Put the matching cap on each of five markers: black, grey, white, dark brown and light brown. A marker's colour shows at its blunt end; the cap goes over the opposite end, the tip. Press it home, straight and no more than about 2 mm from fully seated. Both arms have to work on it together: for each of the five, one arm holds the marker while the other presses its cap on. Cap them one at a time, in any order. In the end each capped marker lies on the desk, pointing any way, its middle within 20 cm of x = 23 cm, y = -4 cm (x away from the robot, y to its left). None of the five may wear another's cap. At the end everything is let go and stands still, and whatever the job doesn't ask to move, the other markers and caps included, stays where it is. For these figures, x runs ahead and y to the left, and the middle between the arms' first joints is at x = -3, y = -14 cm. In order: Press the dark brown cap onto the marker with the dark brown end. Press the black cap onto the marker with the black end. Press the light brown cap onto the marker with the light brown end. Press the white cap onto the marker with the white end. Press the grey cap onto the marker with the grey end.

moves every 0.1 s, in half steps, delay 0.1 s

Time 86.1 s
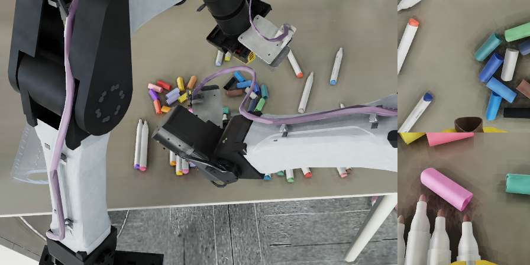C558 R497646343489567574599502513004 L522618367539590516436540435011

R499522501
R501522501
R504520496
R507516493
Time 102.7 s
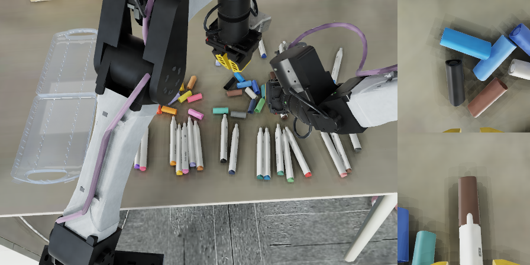C558 R538645367489564576599505511019 L512636374503600498580496441008

R512532487494502492500 L491512510505500510500
R508522491495502493500 L491512510505500510500
R505510494 L489512512505500510500
R504502496 L489510509503500508500
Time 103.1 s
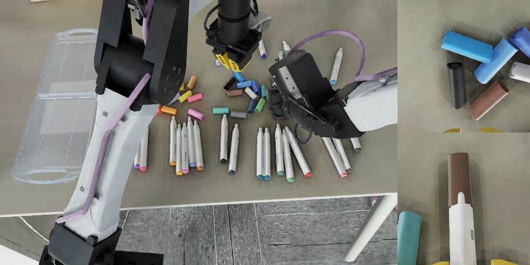C558 R539649366491566574599502510019 L512637375501600499581498441008

R503502497 L493506507503500506500
R503492497 L497500506
R501484499 L500494503
R501458499 L501494501
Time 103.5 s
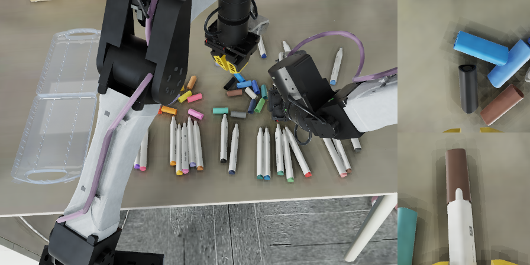C558 R540650365493567574600500510019 L511638375499600500581501441008

R499430501 L501494501
R499410499 L501494501
R493392502506500505500 L501496501
R494390483507500507500 L501496499
